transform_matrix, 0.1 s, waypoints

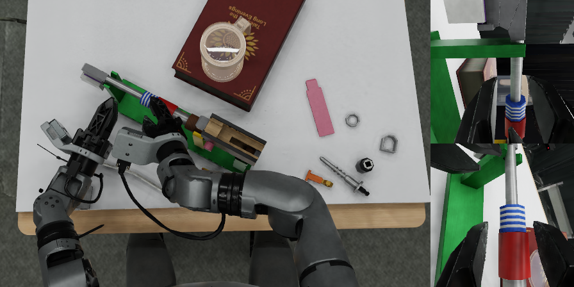R 341 93 124, 79 36 -49, 60 -36 71, 40. L 359 165 105, 90 -44 -3, 2 -2 100, 28. Camera 125 -11 952, 18 -1 -98, -4 -100 0
right matrix: -0.083 0.602 0.794 0.341 0.861 -0.358 0.361 0.093 0.502 0.714 -0.488 0.124; gripper: 0.040
left matrix: 0.437 0.019 0.899 0.359 0.899 -0.020 -0.437 0.165 0.010 1.000 -0.025 0.105; gripper: 0.028

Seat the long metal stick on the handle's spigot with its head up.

right matrix: -0.104 0.590 0.800 0.342 0.854 -0.359 0.376 0.098 0.509 0.723 -0.467 0.129; gripper: 0.041
left matrix: 0.450 0.006 0.893 0.361 0.893 -0.004 -0.450 0.160 0.001 1.000 -0.007 0.110
